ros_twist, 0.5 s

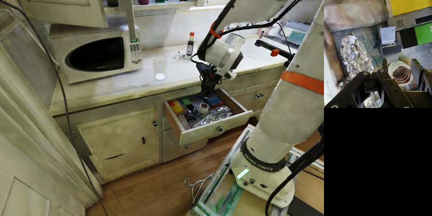R 357 -208 -35, 19 20 -96, 75 -66 2, 37. Camera 53 457 518, 50 -53 -68, -73 -68 0

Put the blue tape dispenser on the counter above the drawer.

twist: {linear: {x: 0.008, y: 0.019, z: -0.097}, angular: {x: 0.07, y: -0.01, z: 0.13}}
gripper: {position: 0.065}
